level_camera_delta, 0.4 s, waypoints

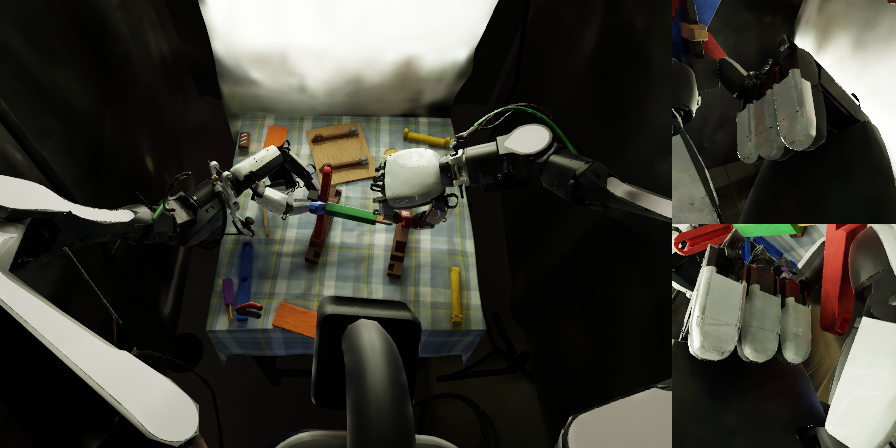R 127 653 384, -14 84 -53, 97 1 -25, 12, tips 45 91 65, 45 53 70, 24 75 6, 38 73 -9, 50 73 -26. L -40 658 439, 96 -7 -27, 27 -4 96, 16, tips 39 -93 70, 39 -50 72, 23 -73 11, 38 -73 -4, 48 -73 -18. Camera 755, 1 86 50, 100 -1 0

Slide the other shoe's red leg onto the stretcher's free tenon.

R502508504501501500488t500500500i500500500 L500499500500500499484t500500500i500500500
